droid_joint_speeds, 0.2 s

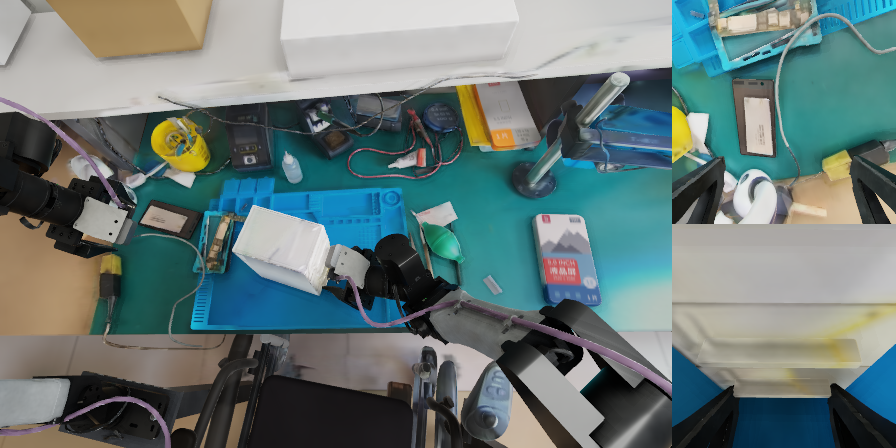R joints 47 132 67 31 -30 -19, 301 51 25, 11 87 -49, 99 -13 0, 55. L joints 11 91 74 -68 9 109, 300 432 164, 13 -14 -98, -98 12 -15, 80. Camera 141 -45 698, 37 15 -92, 17 -98 -9

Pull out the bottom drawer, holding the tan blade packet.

[-0.14, -0.11, -0.22, 0.08, -0.12, -0.07, 0.50, 0.00, 0.00, 0.00, 0.00, 0.00, 0.00, 0.10]
